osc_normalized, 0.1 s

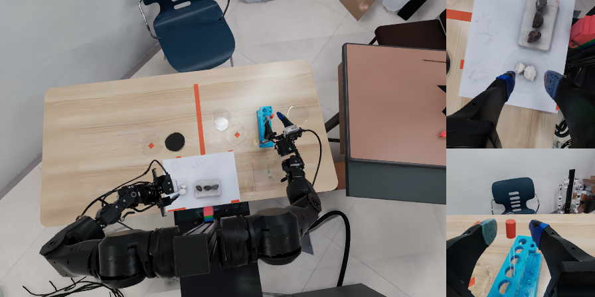R 376 -284 149, 98 21 7, 21 -97 -14, 41. L 161 102 86, 9 -62 -78, -99 -14 0, 35. Camera 68 -54 1015, 23 -4 -97, -14 -99 0

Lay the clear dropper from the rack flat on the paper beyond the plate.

[-0.003, -0.001, -0.004, 0.000, 0.000, 0.000, 0.12, 0.000, 0.000, 0.000, 0.000, 0.000, 0.000, 0.23]
